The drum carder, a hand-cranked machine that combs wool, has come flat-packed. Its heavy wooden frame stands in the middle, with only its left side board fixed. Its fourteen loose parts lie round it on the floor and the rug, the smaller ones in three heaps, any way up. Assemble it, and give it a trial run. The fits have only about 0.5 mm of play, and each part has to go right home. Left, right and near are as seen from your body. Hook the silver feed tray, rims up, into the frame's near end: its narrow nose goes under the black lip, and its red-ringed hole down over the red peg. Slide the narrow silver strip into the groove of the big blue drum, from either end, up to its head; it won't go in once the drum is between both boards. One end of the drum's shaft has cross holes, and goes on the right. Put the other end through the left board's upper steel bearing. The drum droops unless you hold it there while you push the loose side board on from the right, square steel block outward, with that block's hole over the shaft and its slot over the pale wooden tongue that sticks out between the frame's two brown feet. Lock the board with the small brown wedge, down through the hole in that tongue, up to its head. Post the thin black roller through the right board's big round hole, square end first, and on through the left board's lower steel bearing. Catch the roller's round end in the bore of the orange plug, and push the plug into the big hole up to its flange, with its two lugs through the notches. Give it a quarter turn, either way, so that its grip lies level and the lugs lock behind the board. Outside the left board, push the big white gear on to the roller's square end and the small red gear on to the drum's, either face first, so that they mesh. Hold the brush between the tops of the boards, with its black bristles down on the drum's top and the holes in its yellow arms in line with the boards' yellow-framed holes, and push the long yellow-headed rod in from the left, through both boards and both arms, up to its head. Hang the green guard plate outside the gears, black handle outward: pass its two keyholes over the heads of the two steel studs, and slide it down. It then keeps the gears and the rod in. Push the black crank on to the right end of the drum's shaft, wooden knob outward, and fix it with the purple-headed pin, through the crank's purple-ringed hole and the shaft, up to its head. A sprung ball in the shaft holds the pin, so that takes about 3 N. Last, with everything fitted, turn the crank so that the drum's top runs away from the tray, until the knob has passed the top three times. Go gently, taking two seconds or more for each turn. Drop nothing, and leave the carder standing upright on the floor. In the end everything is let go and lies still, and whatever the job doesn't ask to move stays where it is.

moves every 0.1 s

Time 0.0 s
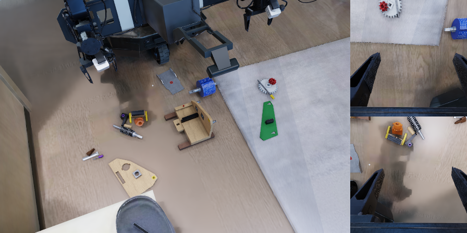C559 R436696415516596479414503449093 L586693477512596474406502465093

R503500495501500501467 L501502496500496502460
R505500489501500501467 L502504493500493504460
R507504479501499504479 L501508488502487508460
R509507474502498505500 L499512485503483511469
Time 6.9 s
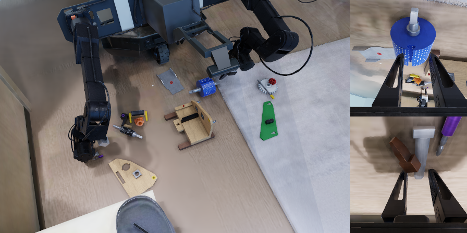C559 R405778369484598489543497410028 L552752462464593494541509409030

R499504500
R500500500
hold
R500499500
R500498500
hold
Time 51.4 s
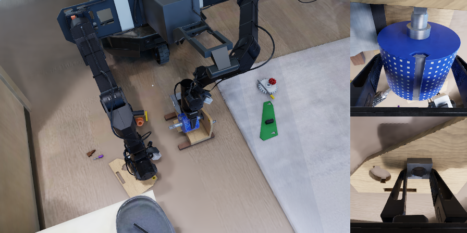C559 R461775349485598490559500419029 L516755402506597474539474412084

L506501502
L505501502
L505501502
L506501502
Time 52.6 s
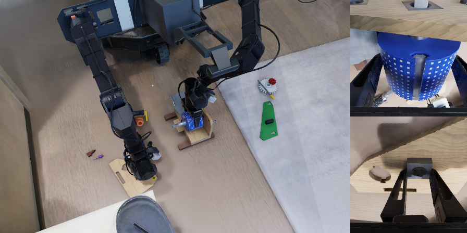C559 R461775349485598490559500419029 L520755404506596474539474412084

L506501502
L506501502
L506501502
L506501502
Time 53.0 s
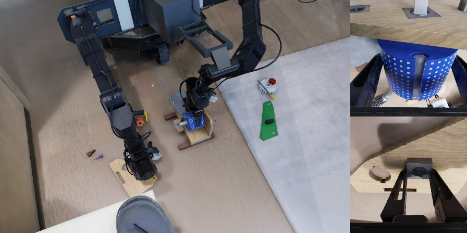C559 R461775349485598490559500419029 L521755405506596474539474412084

L505501502
L504500501
L503501501
L503501501
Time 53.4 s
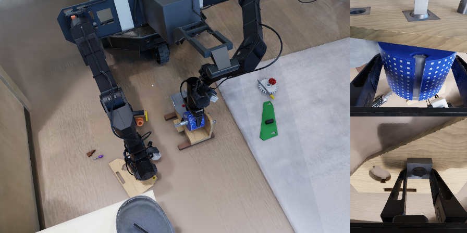C559 R461775349485598490559500419029 L522755405506596474539474412084

L503501501
L503501501
hold
R500490500
R500481500
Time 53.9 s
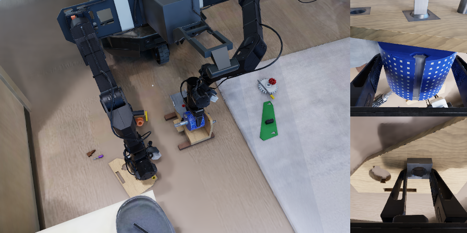C559 R461774350485598490559501419029 L522755405505596474539474412084

R504469500498502497490
R509461498496505494490
R513458504496507486490
R514457511497508481490
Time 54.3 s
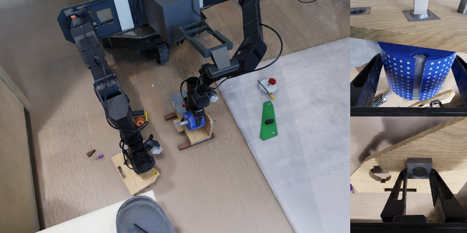C559 R465761351497599488552491415029 L522755405505596474539474412084

R510460524502506478490
R508464532506503476490
R507471537509500476490
R507476538511499476490
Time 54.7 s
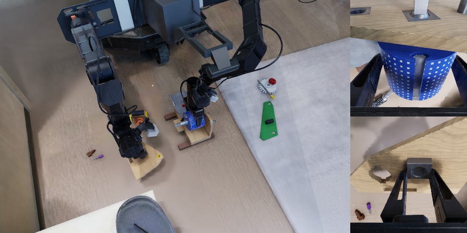C559 R470748364532595498544483412029 L522755405505596474539474412084

R510482536513498475490
R511487534513497475490
R516495527514498474490
R519501524516499473490
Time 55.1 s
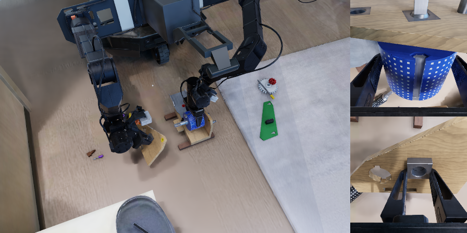C559 R477743376564575516540485410029 L522755405505596474539474412084

R522513521517499473490
R525520518517499472490
R525526519516499475490
R525527522516499477490
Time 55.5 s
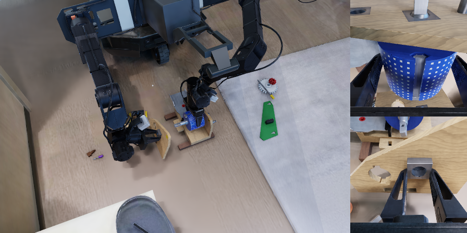C559 R486750384585543531537494407029 L522755405505596474539474412084

R520520522514499480490
R516513521511498482490
R510503515508498487490
R505498511505498490490
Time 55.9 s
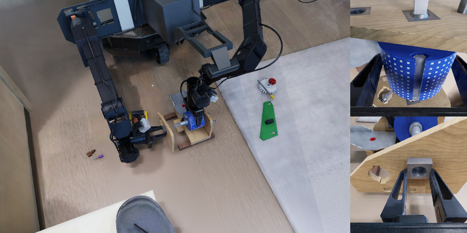C559 R490755392591520537537500407029 L522755405505596474539474412084

R503495504502499494490
R502497501501499497490
R502497500
R502496500
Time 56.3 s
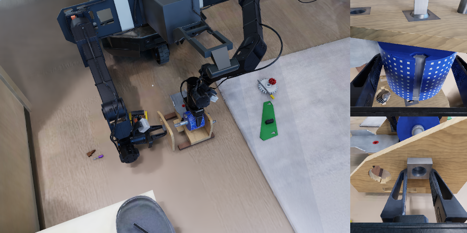C559 R490755392591518538538502407029 L522755405505596474539474412084

R502496500
R502496500
R502497500
R502498499
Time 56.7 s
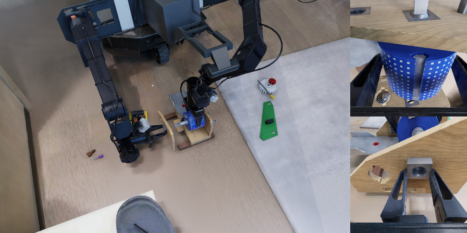C559 R491754392591516538538501408029 L522755405505596474539474412084

R501498499
hold
hold
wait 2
R507503502499500501490
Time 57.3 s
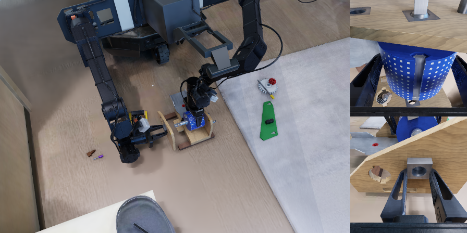C559 R491754392591516538538500408029 L522755405505596474539474412084

R514505504
R515503504
R510502504
R504503503
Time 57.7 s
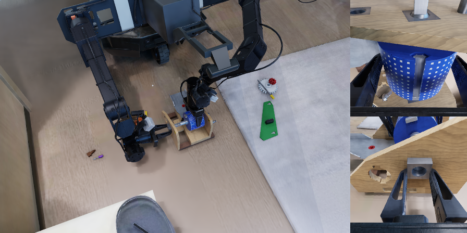C559 R496754393591517538539499408029 L522755405505596474539474412084

R501503502
R500503501
R500503501
R500503501
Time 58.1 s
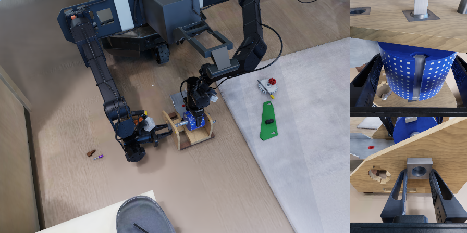C559 R496755393591517538539499408029 L522755405505596474539474412084

hold
hold
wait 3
R501499500
R502499501
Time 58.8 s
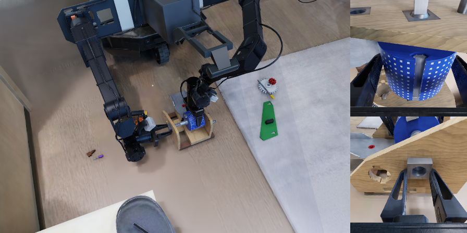C559 R496755394591517538538500408029 L522755405505596474539474412084

R503499501
R504499501
R504499501
R503499501
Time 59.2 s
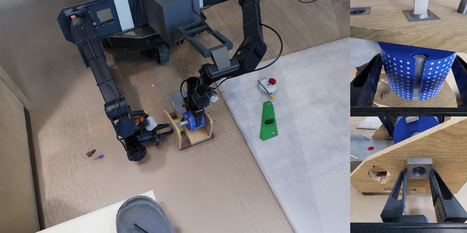C559 R497755394591517538538500408029 L522755405505596474539474412084

R502499501
R502499500
R503499501
R504499501
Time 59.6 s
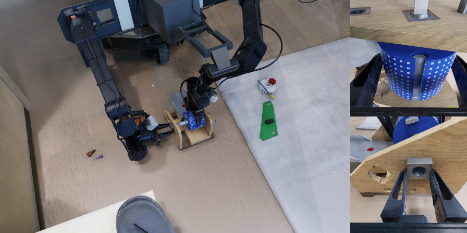C559 R498755395591517538539500408029 L522755405505596474539474412084

R504500501
R504500500
R503500500
R502500500
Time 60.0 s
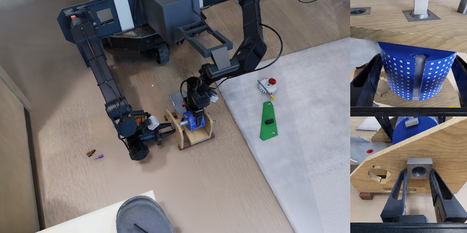C559 R499755395591517538539500408029 L522755405505596474539474412084

hold
hold
hold
R501502500 L500500500500500500514
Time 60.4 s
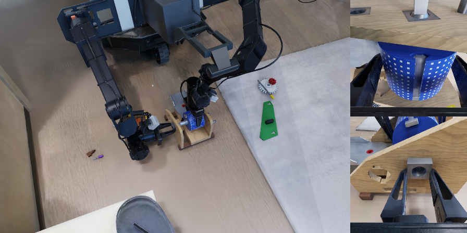C559 R500755395591517538539500408029 L522755405506596474539474412084

R501504501 L500500500500500500509
R502503501 L499500499500500500507
R503500502 L497501501
R503499501 L497501501
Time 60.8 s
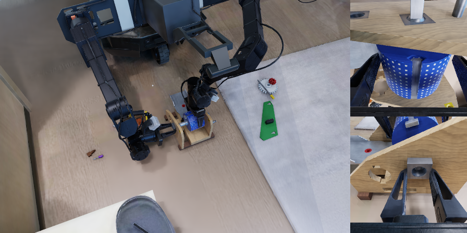C559 R500756395591518538538500408029 L523754404507596474539474412091

L497501500
L497501501
L498500500
hold
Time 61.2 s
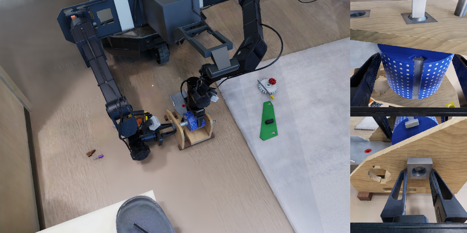C559 R500756395591517538538500408029 L523755405507596474539474412091

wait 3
R501500501
R502500502
R503499502
R503499502
